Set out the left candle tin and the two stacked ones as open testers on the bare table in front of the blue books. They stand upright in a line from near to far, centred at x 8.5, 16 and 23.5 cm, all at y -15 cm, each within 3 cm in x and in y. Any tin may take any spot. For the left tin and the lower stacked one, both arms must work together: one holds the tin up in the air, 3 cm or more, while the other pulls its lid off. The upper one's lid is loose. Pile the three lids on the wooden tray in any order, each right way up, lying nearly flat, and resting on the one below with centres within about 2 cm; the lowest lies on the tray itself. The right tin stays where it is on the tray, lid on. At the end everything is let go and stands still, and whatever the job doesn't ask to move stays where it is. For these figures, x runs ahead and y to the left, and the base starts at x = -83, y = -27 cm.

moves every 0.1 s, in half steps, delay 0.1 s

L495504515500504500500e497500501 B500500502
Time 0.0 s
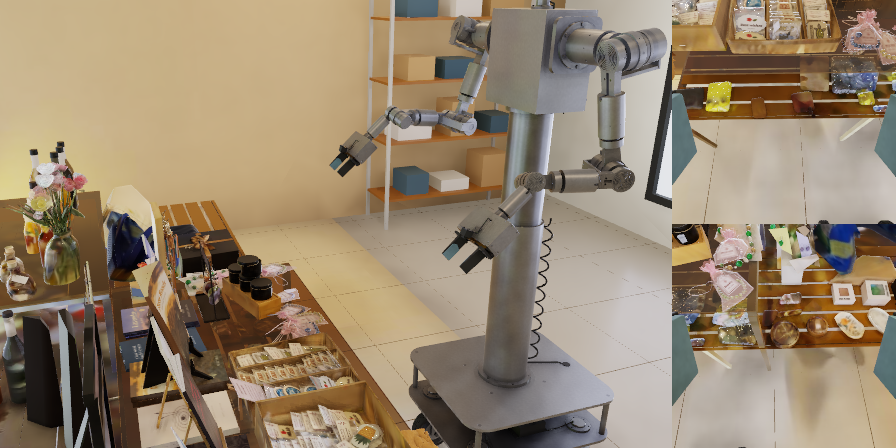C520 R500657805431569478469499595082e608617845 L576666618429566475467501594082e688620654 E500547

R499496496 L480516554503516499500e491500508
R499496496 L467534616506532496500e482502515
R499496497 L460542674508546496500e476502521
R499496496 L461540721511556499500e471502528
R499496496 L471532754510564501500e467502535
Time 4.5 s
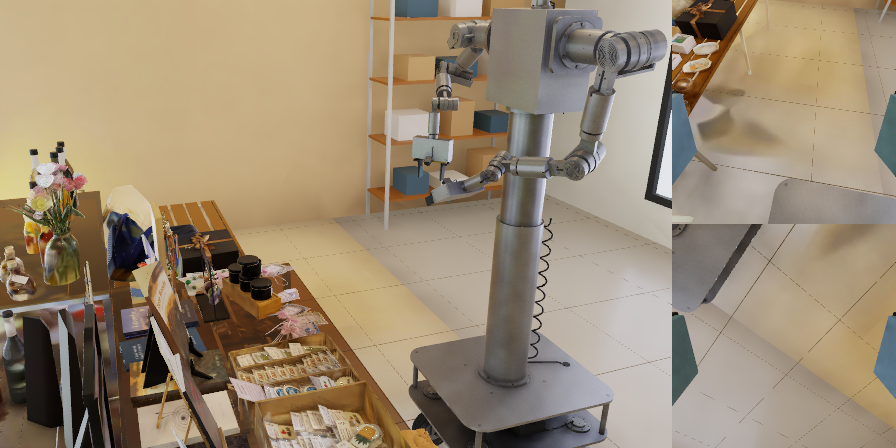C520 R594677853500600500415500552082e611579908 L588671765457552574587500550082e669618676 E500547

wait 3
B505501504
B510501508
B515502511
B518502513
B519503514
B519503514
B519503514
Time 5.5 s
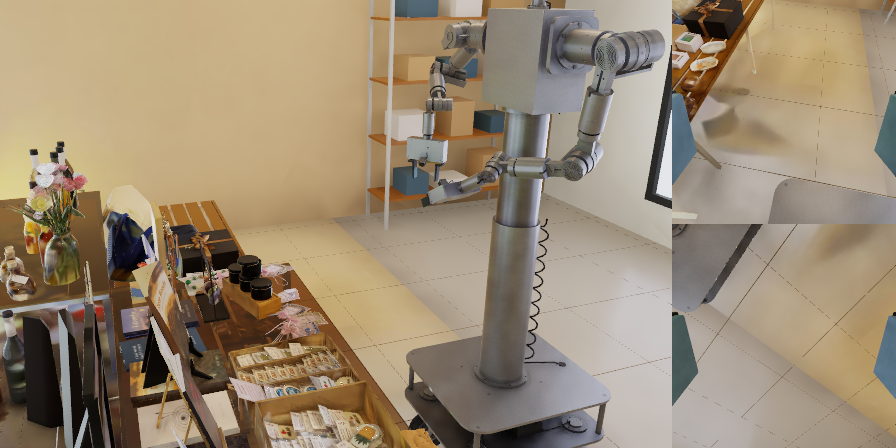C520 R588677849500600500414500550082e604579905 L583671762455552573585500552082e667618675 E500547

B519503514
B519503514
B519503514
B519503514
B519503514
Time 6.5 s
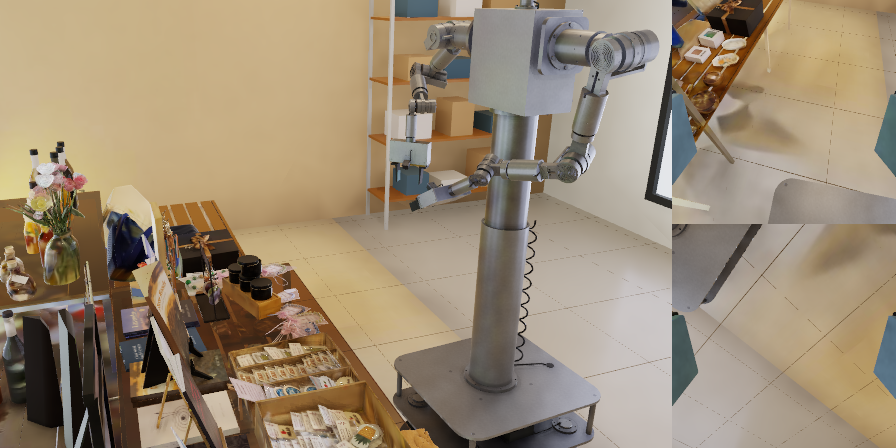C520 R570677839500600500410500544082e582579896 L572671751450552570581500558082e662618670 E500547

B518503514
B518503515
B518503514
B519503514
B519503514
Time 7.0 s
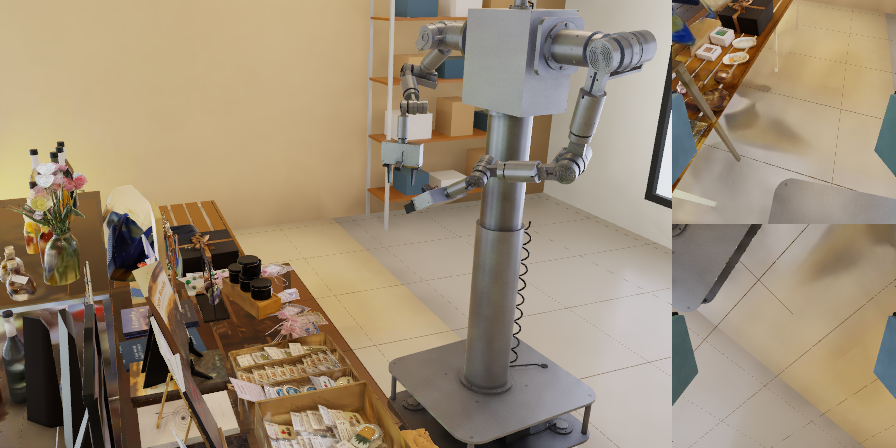C520 R562677833500600500409500541082e572579890 L566671745448552568579500561082e659618668 E500547

B519503514
B519503515
B519503515
B519503514
B519503514
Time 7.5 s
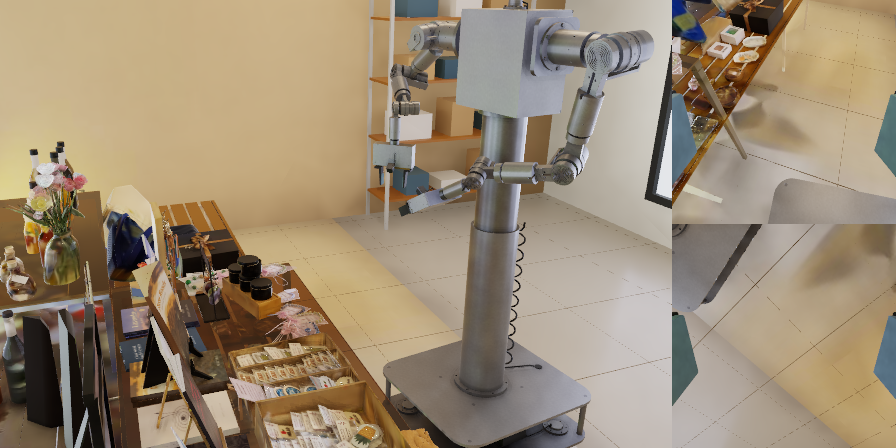C520 R554677827500600500408500538082e562579885 L561671739446552566577500563082e656618665 E500547

B519503514
B519503514
B519502515
B519502514
B519502514
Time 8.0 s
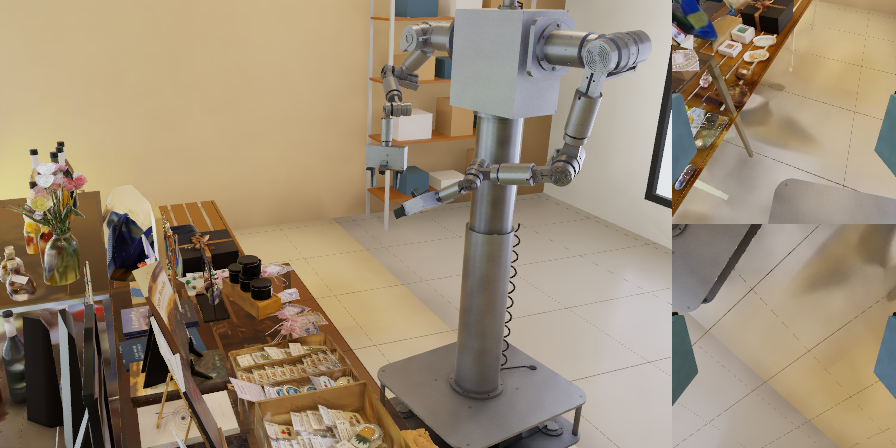C520 R546677821500600500406500535082e552579879 L556671733444552564575500566082e654618662 E500547

B519503514
B519503514
B519503515
B519503515
B519503514
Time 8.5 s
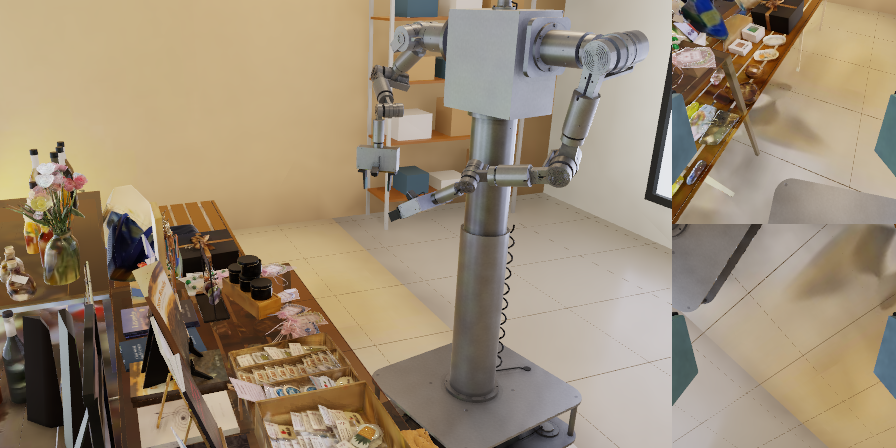C520 R538677814500600500405500532082e542579872 L551671727441552562573500568082e651618659 E500547

B519503514
B519503514
B519503514
B519503514
B519503514
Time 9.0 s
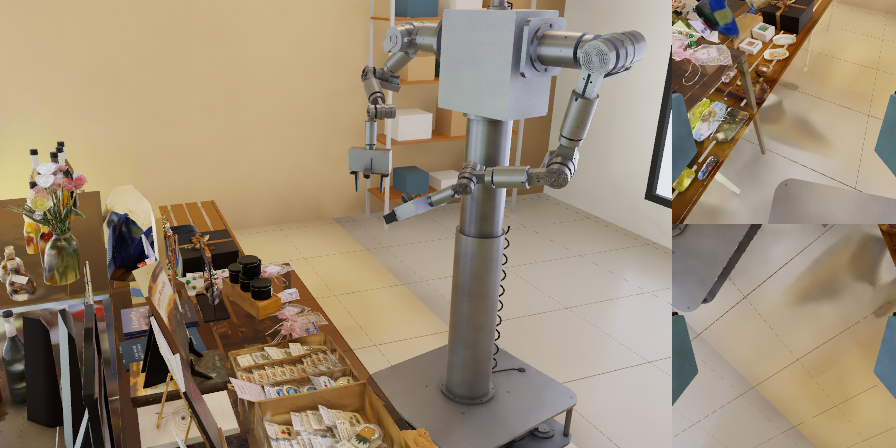C520 R531677807500600500404500528082e533579865 L547671721439552560571500571082e649618657 E500547

B519503514
B519503514
B519502514
B519502515
B519502515
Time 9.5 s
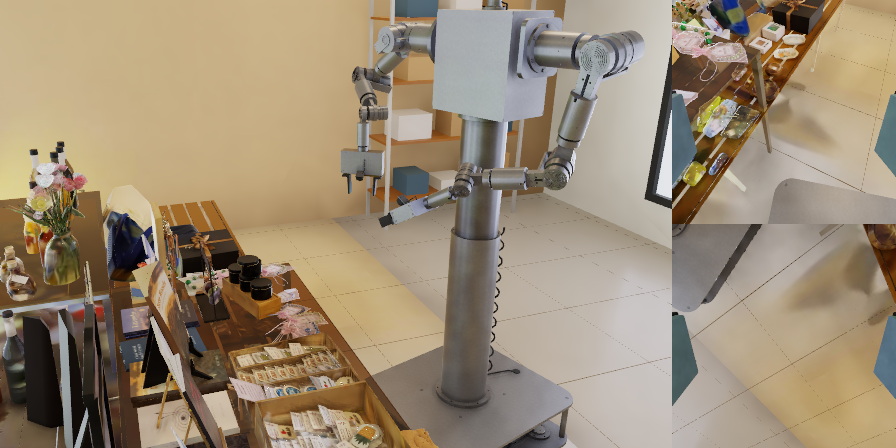C520 R523677800500600500403500525082e524579858 L542671714437552558568500573082e647618653 E500547

B519503515
B519503514
B519503514
B519503514
B519503514
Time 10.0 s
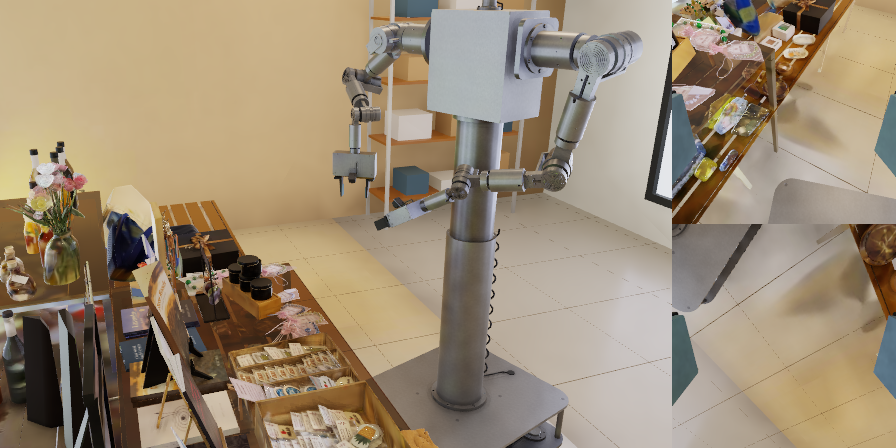C520 R516677793500600500402500522082e515579851 L538671708435552556566500576082e645618651 E500547

B519503514
B519503514
B519502514
B519502514
B519502514
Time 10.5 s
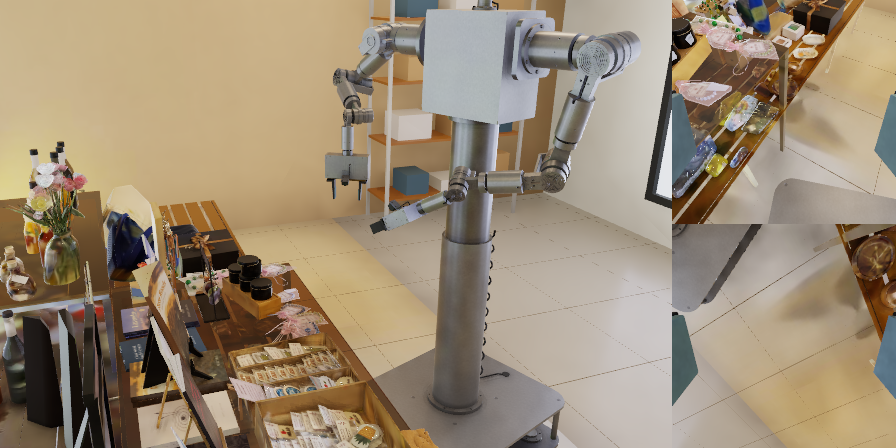C520 R510677785500600500402500519082e506579843 L534671701433552554563500578082e643618647 E500547

B519503514
B519503514
B519503514
B519503515
B519502515
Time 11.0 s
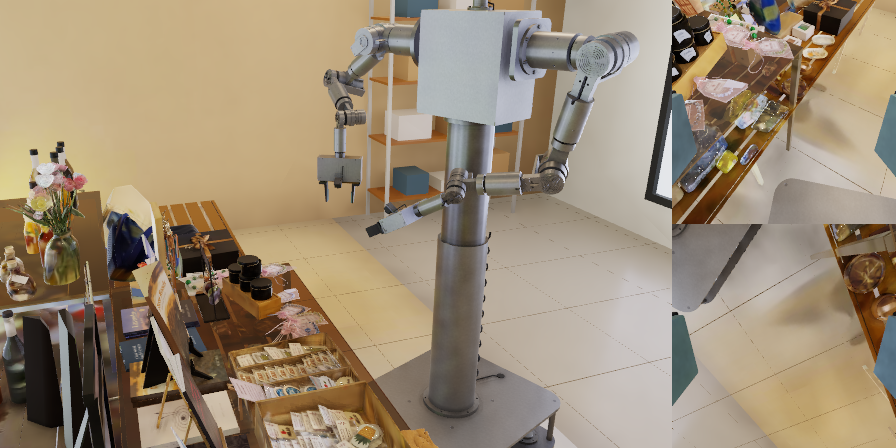C520 R503677778500600500401500515082e497579835 L531671694432552552560500580082e641618644 E500547

B519502514
B519502514
B519503514
B519503514
B519503515
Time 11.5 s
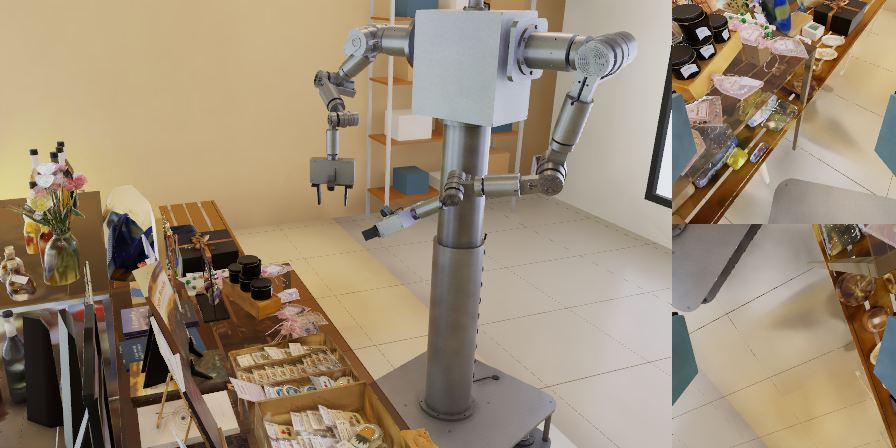C520 R497677770500600500401500512082e489579827 L527671687430552549557500582082e639618641 E500547

B519503514
B519502514
B519502514
B519502514
B519503515
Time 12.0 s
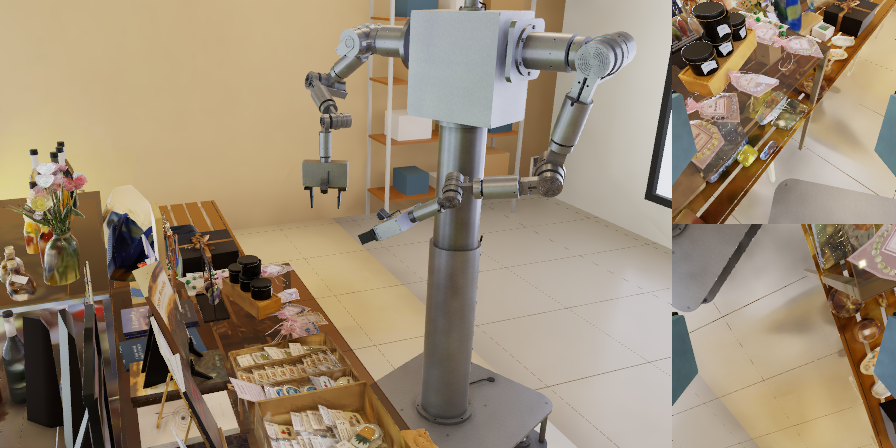C520 R491677761500600500400500508082e481579819 L524671680428552547555500584082e637618638 E500547

B519503514
B519503514
B519502514
B519502515
B519502515
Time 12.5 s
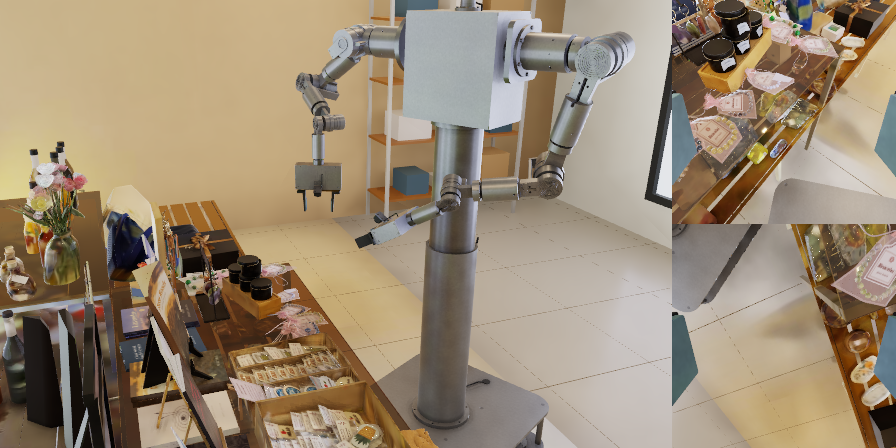C520 R485677753500600500400500505082e474579810 L521671673427552544552500586082e636618634 E500547

B519503514
B519503514
B519503514
B519502514
B519502515
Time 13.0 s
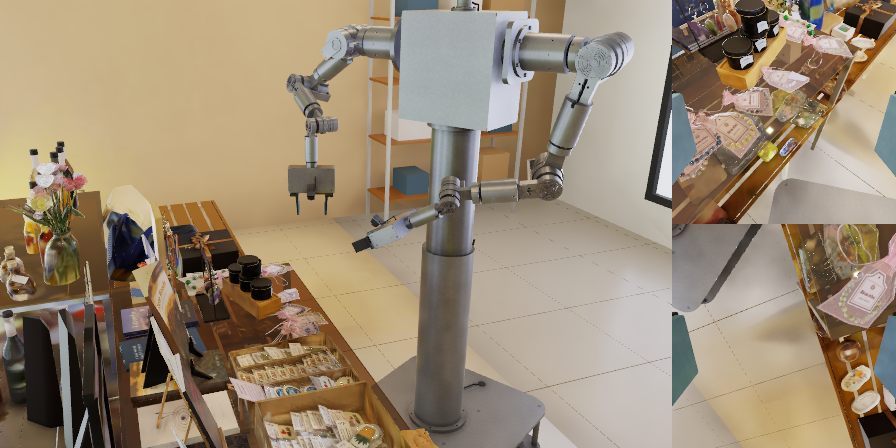C520 R480677744500600500400500502082e466579801 L519671666425552542549500587082e635618631 E500547

B519502514
B519502514
B520503514
B520503515
B520503515
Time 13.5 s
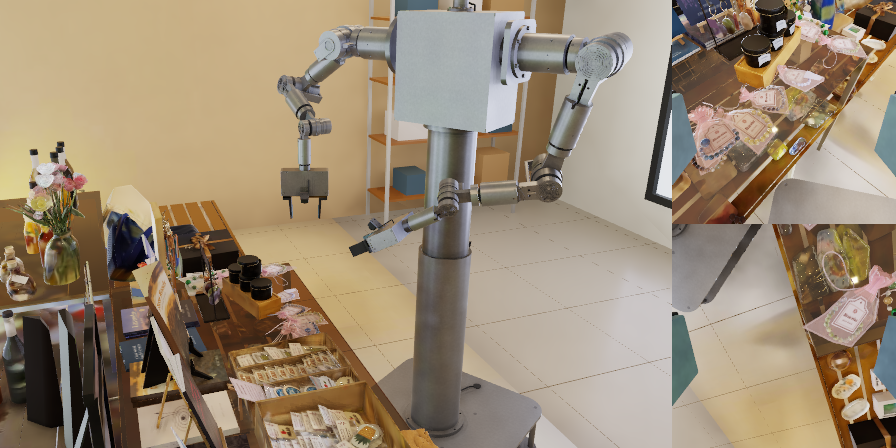C520 R475677736500600500400500498082e459579792 L516671658424552539546500589082e633618628 E500547

B519502514
B519502514
B519502514
B519502514
B519503515
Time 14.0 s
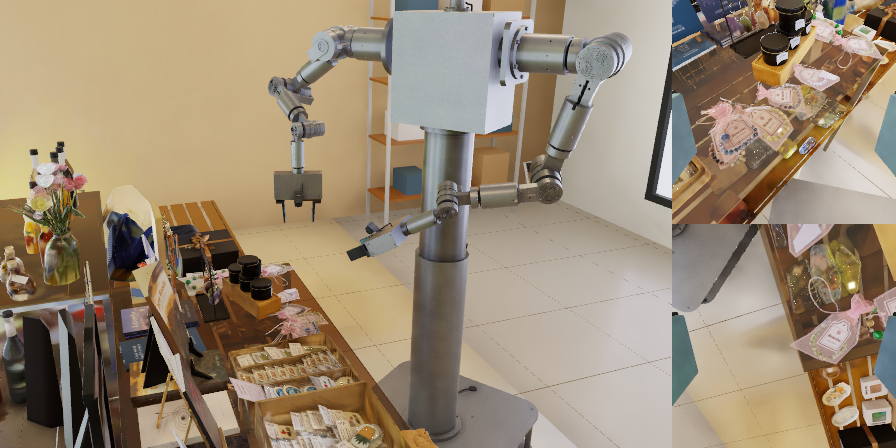C520 R470677727500600500400500495082e453579782 L514671651423552537543500590082e632618624 E500547

B519503514
B519503514
B519502514
B519502514
B519502514
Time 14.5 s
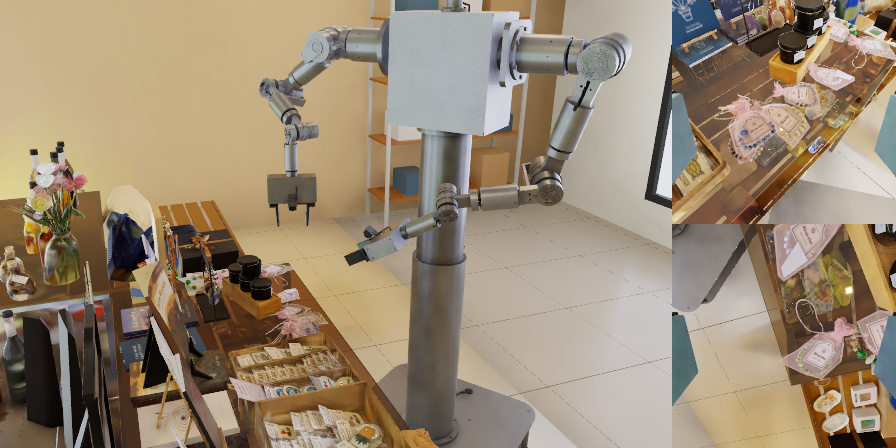C520 R466677717500600500400500491082e447579772 L512671643421552534540500592082e631618620 E500547

B519502514
B519502514
B519502515
B519502515
B519502514
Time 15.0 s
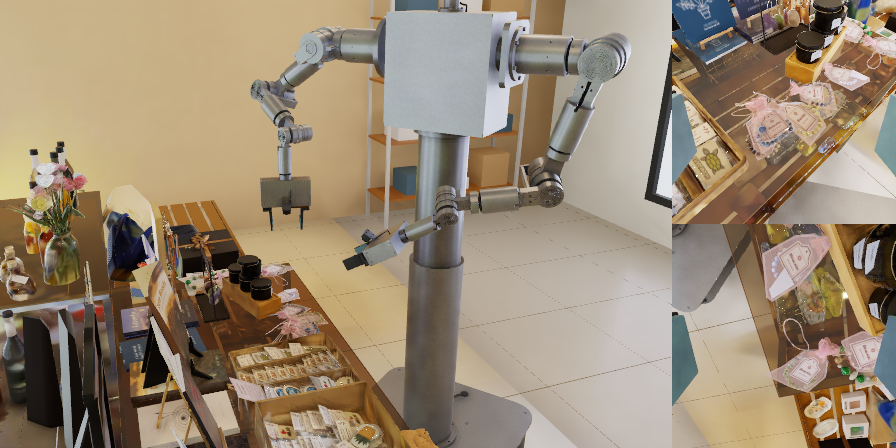C520 R462677708500600500401500488082e440579763 L511671635420552531537500593082e630618617 E500547

B519503514
B520503514
B520503514
B520502515
B519502514
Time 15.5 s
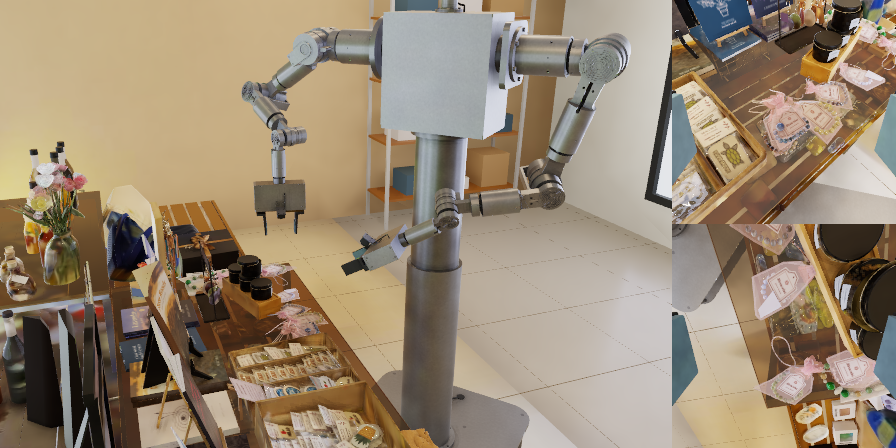C520 R458677699500600500401500485082e435579752 L509671628419552529533500594082e629618613 E500547

B519502514
B519502514
B519502514
B519502515
B519502515
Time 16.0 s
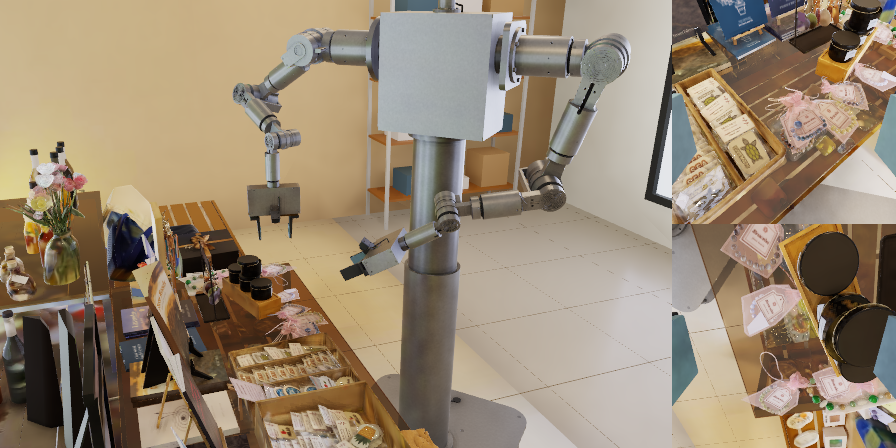C520 R454677689500600500402500481082e430579742 L508671620418552526530500595082e629618610 E500547

B519502514
B514502510
B509501506
hold
hold
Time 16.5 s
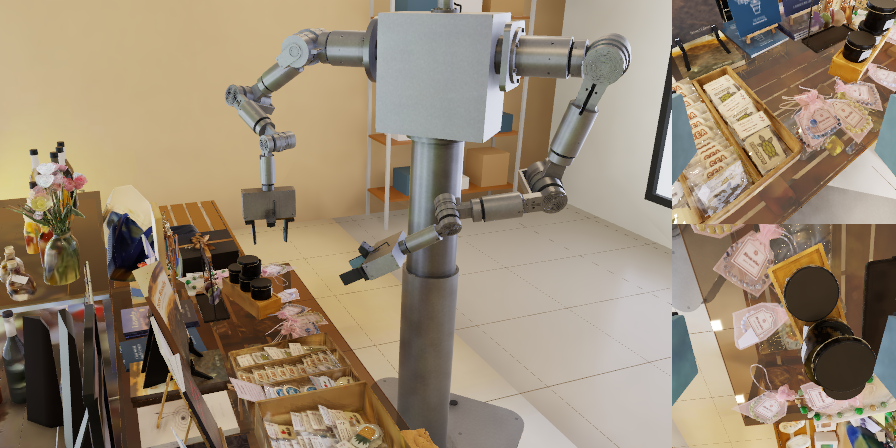C520 R452677682500600500402500479082e426579734 L508671614418552524528500596082e628618607 E500547

hold
hold
R500512500e500502496
R496546500e499512485
R488580499501500497500e498522470
R479598498e497528459
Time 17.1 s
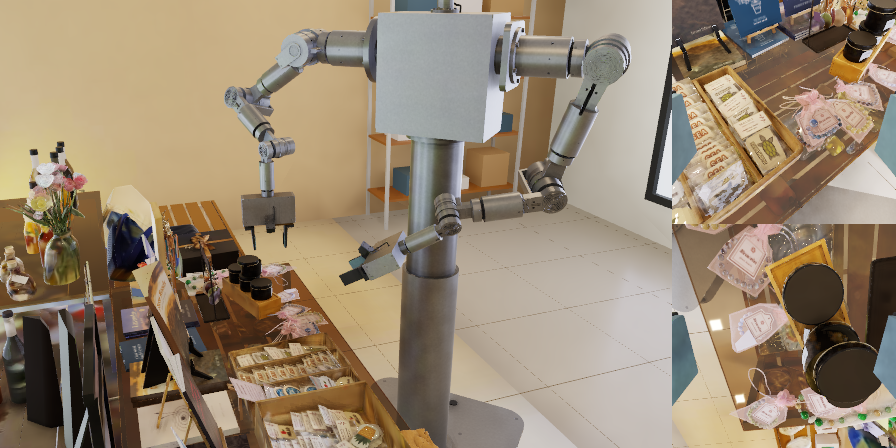C520 R451684682501600500402501479082e425580731 L508671614418552523527500596082e628618607 E500547

R466596495e497528454
R463578494500500504500e497524459
R472548494e499514471
R489518497e498504487
R496502497
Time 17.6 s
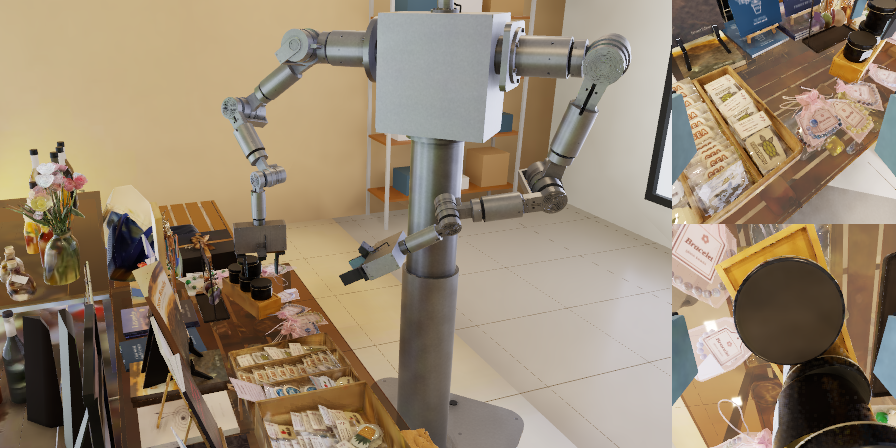C520 R444703681500600501402500479082e425586722 L508671614418552523527500596082e628618607 E500547

hold
hold
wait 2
R502512499
R502524499
R504522498
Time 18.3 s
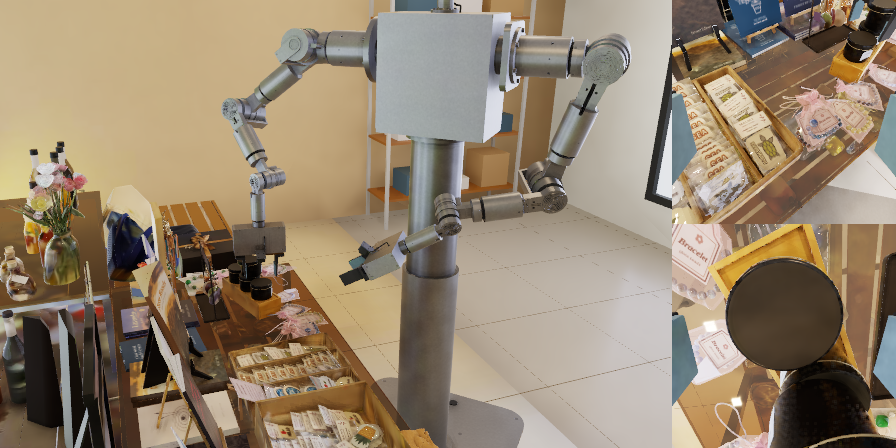C520 R444705681500600501402500479082e425587721 L508671614418552523527500596082e628618607 E500547

R502522499
R502526499e499508480
R502522499e496506479
R496512497
R499508498
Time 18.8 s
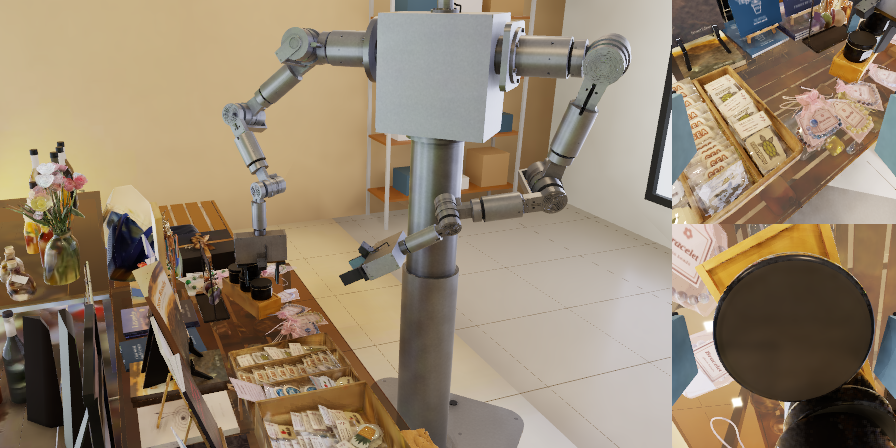C520 R444711681500600501402500479082e426590718 L508671614418552523527500596082e628618607 E500547

R500504500500500500473
R500500500500500500473
R500500500500500500487
R500500500500500500492
R500500500500500500492
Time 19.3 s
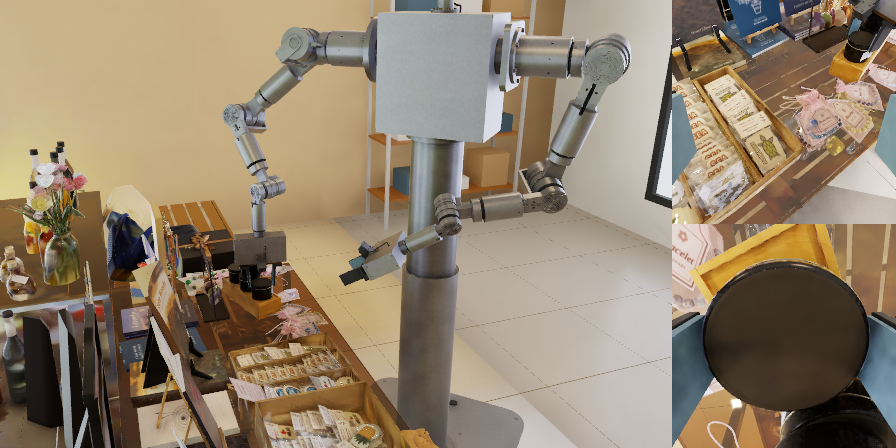C520 R444711681500600501402500479065e426590717 L508671614418552523527500596082e628618607 E500547

R500500500500500500492
R500492500
R500484500
R502470499501506497490
R501458497502510495490
R500452496502514495490
R500450496503516496490
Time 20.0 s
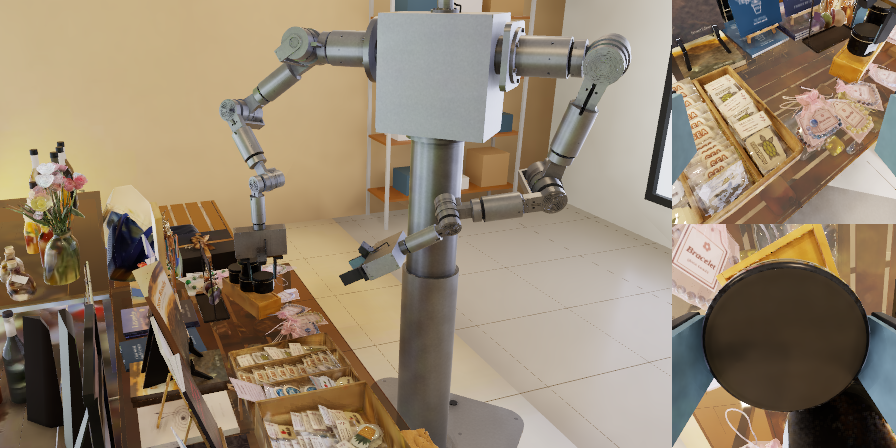C520 R446704680503600501401503484065e424586718 L508671614418552523527500596082e628618607 E500547

R499472498501508497490
R496494497e490490494
R498500501e494496492
hold
hold
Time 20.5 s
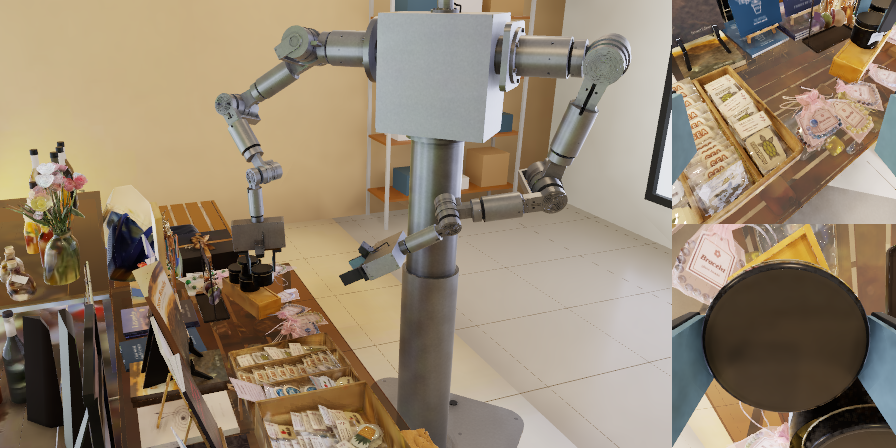C520 R445700680504600502401505489065e421583719 L508671614418552523527500596082e628618607 E500547

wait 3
R502500495500504500490e501502497
R510498479499512498490e502506490
R521496458497524495490e503512483
R529494438496534493490e505518475
R539490424496544488490e508524467
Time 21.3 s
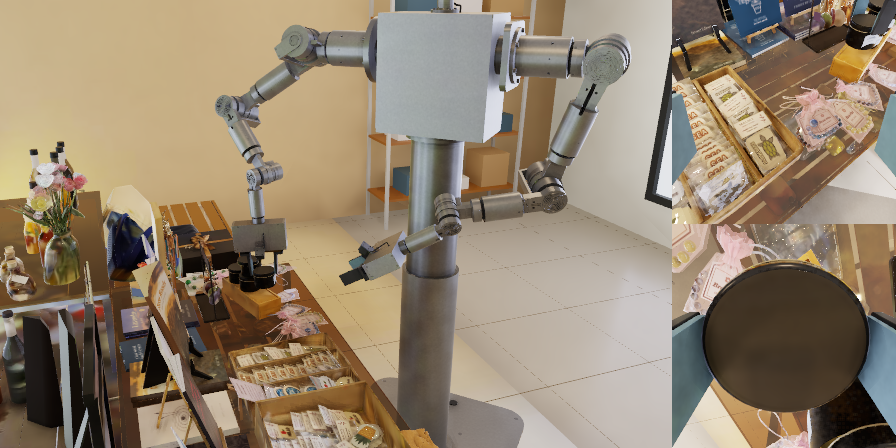C520 R448699674507600500400507503065e421585716 L508671614418552523527500596082e628618607 E500547

R550484409496550484490e509526460
R559476400498554483490e509526452
R565468395501556479490e511526447
R573462393503556476490e512524444
R576454394505556475490e513522442
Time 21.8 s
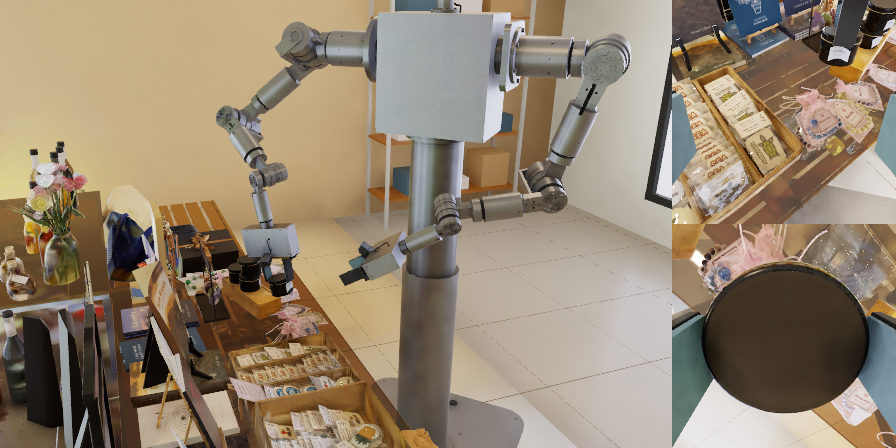C520 R463693650521597493417522551065e424591705 L508671614418552523527500596082e628618607 E500547

R579446396506552472490e513518442
R580442405508548471490e513514442
R575440414510544475490e514510444
R570440426511536477490e513508446
R564444440511530477490e512506453
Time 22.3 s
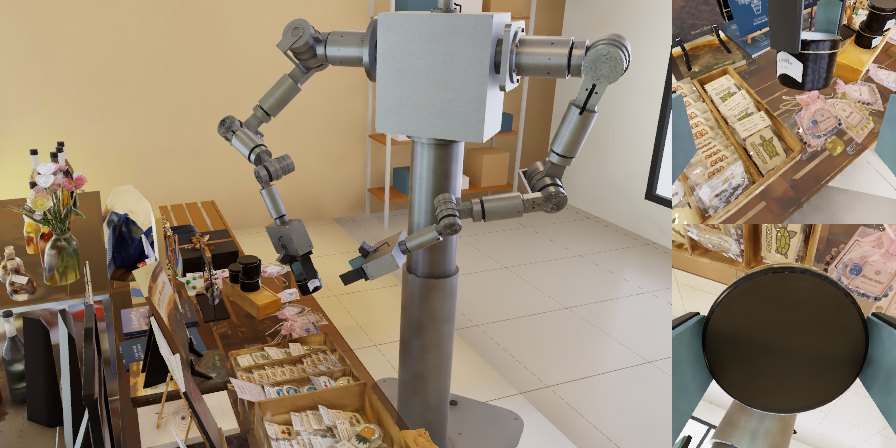C520 R483679626540591487456531584065e427595690 L508671614418552523527500596082e628618607 E500547

R552452453511524481490e509502461
R539464467507516487490e508502471
R523478479503508492490e505500484
R508492494e502500495
hold
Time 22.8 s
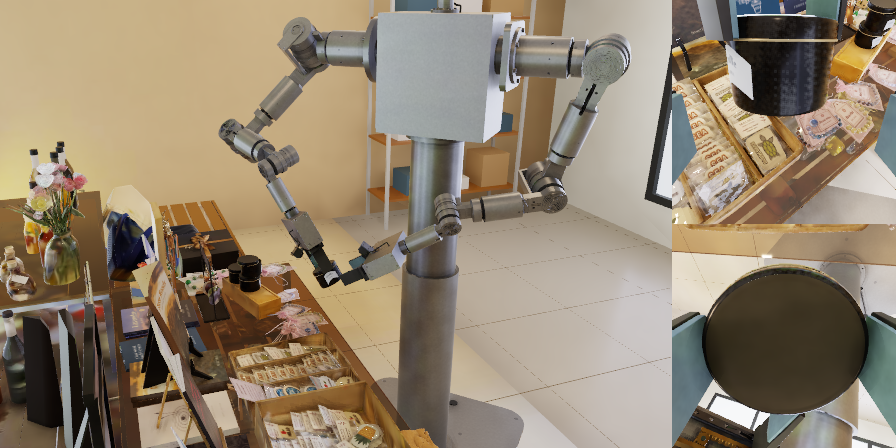C520 R494670617550586486475530592065e429596682 L508671614418552523527500596082e628618607 E500547

hold
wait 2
R529486496e514510488
R579458488e539526471
R588450487e544528468
R548472493e525514483
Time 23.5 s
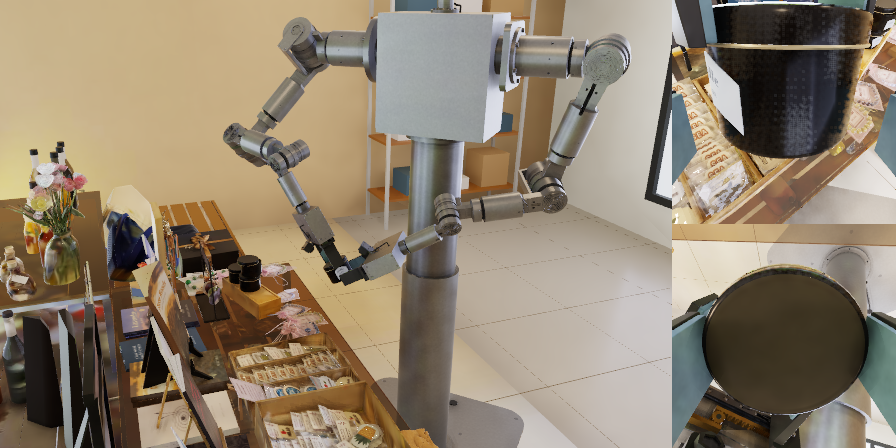C520 R503665615549586486475530592065e433599679 L508671614418552523527500596082e628618607 E500547

R511494499
hold
hold
hold
L500498500500500500472
L502500499500500500472
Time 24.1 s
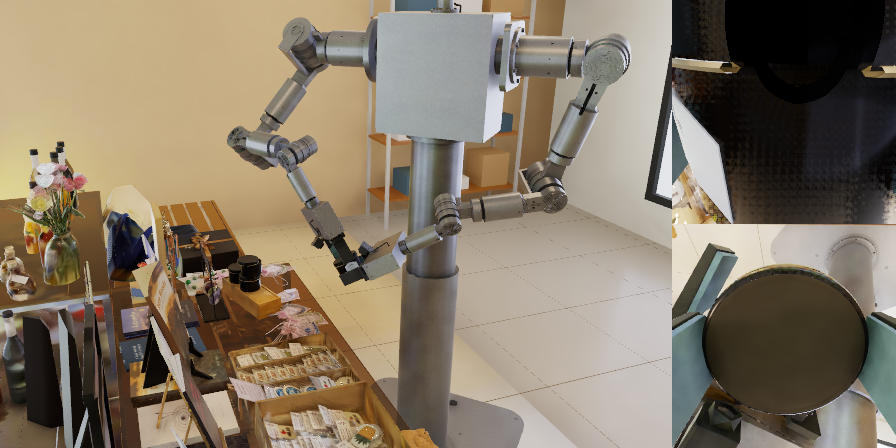C520 R507663615550586486475530592065e435600678 L508671614418552523527500596076e628618607 E500547

L500500500500500500485
L500498500500500500491
L500498500500500500491
L500500500500500500491
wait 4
R496494500
R492486502
R488478504
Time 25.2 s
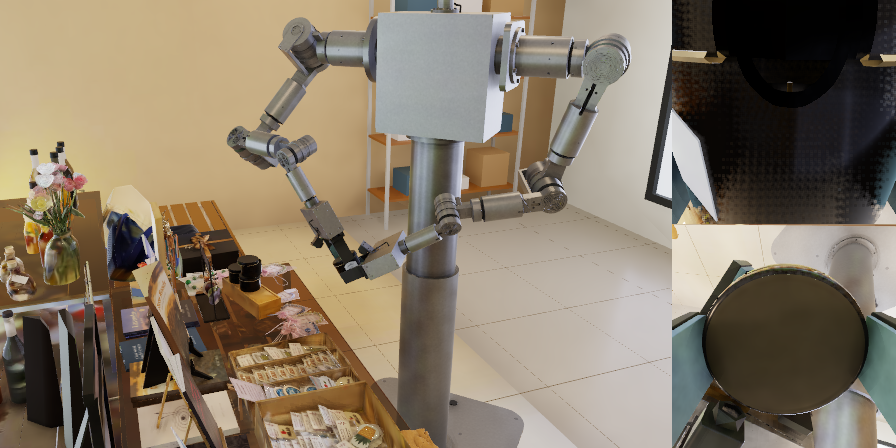C520 R506662615550586486475530592065e435600678 L507671614418551524528500596064e628618607 E500547

R486474503
R474470507
R463468510
R460470509
R462474508
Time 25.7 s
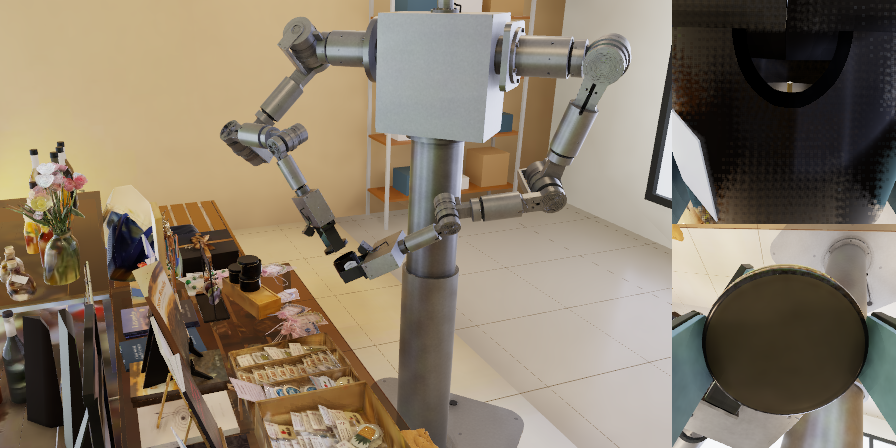C520 R500655617550585486475530592065e430597680 L507671614418552524527500596064e628618607 E500547

R477486503
R493496499
hold
hold
R496504500e500500500
R489516501497496504490e500500504
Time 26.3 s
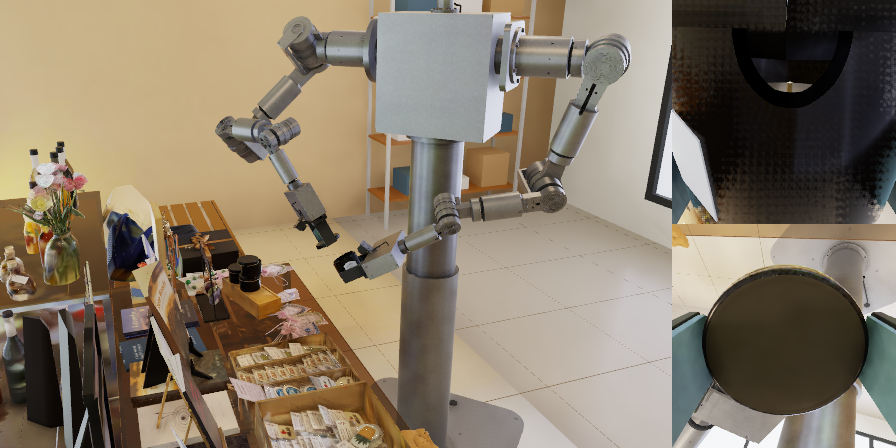C520 R496652617550585485475530592065e427594682 L507671614418552524527500596064e628618607 E500547

R479534506494492510490e501502511
R468552512493488513490e501504520
R458566519492484515490e500506527
R450576526489478519490e501504533
R442586536489472522490e499504538
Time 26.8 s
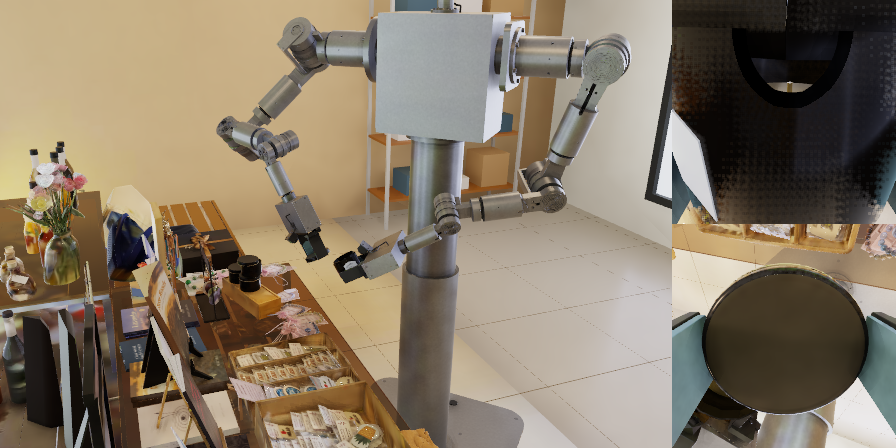C520 R488664620542589484461533586065e427595687 L507671614418552524527500596064e628618607 E500547

R435592549490468525490e500504540
R431596562491464527490e500502543
R427596573492456529490e500500545
R427592585495452530490e501498546
R430586592496448527490e501498546
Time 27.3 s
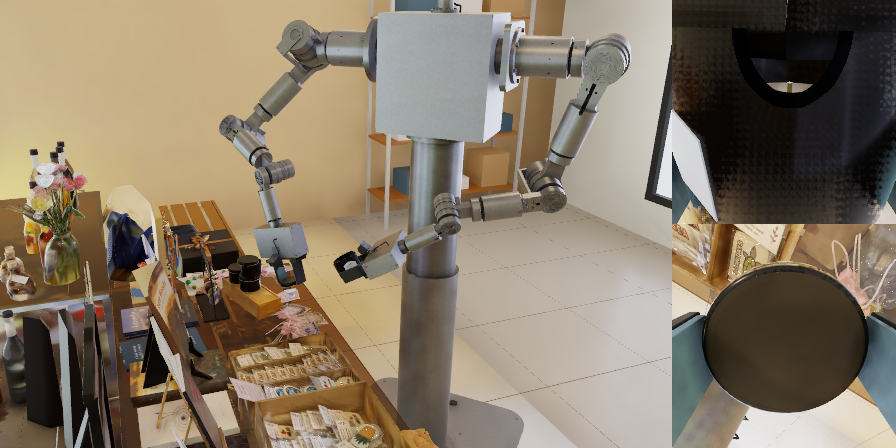C520 R470689634524596487426527561065e427596697 L507671614418552524527500596064e628618607 E500547

R432578600499444525490e500496545
R437570604503444523490e501494542
R443560603504444521490e500492540
R450550600505446518490e501492538
R458540593505450513490e501492533
